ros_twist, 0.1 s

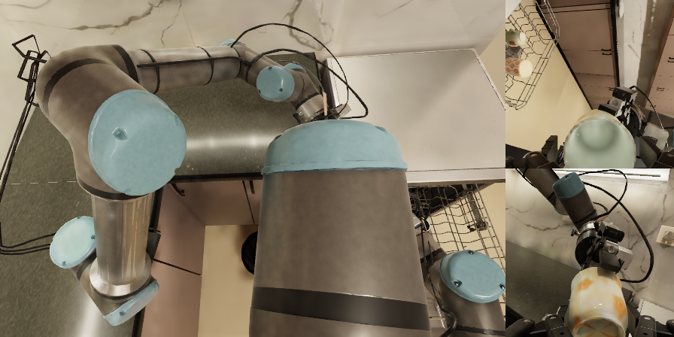R 364 -278 1032, 71 70 -12, 70 -67 25, 61. L 377 -260 1037, -61 -73 -30, -12 -29 95, 88. Camera 33 -155 1662, 40 21 -89, 33 -94 -7

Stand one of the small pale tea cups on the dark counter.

right_twist: {linear: {x: 0.000, y: 0.000, z: 0.000}, angular: {x: 0.00, y: 0.00, z: 0.00}}
right_gripper: {position: 0.021}
left_twist: {linear: {x: -0.007, y: -0.009, z: 0.002}, angular: {x: 0.00, y: 0.00, z: 0.00}}
left_gripper: {position: 0.088}
